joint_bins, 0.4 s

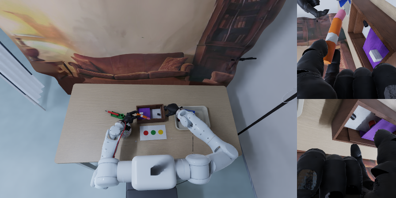R joints -62 -33 44 -107 -25 9 21, 471 -144 165, -10 68 -73, -99 -2 12, 39, tips 2 -125 192, 3 -172 195, -5 -135 119, 4 -134 105, 26 -135 103. L joints 95 -68 -82 -101 -5 12 -22, 459 81 183, 20 -93 30, 82 -1 -57, 16, tips 21 138 189, 21 165 184, -2 143 106, 14 142 90, 39 133 86. Camera -103 27 1410, 50 -2 -87, -4 -100 0

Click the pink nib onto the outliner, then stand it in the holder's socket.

162 103 104 149 94 129 170 121 128 128 128 128 128 128 128 128 128 128 128 128 128 128 128 118 155 128 119 157 139 127 0 128 128 128 128 128 128 128 128 128 128 128 128 128 128 128
